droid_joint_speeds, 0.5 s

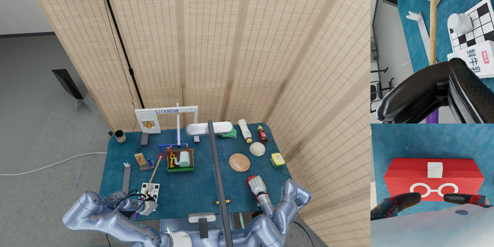R joints 37 -75 -29 -116 -53 100 -64, 290 -383 99, 12 -30 -95, 95 32 2, 30, tips -6 95 117, -23 118 144, -25 79 89, -39 79 74, -58 82 68. L joints -56 -27 12 -127 161 15 32, 239 336 160, 52 58 -62, -25 -59 -77, 17, tips 2 98 117, 24 113 142, 24 77 86, 39 75 74, 56 75 66. Camera -57 62 1249, 62 -1 -79, -5 -100 -3

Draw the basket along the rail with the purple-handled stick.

[0.00, 0.00, 0.00, 0.00, 0.00, 0.00, 0.00, 0.64, 0.000, 0.000, 0.000, 0.000, 0.000, 0.000, 0.000, 0.000, 0.000, 0.000, 0.000, 0.000, 0.000, 0.000, 0.000, 0.12, 0.06, 0.07, -0.03, -0.08, 0.07, 0.31, 1.00, 0.000, 0.000, 0.000, 0.000, 0.000, 0.000, 0.000, 0.000, 0.000, 0.000, 0.000, 0.000, 0.000, 0.000, 0.000]
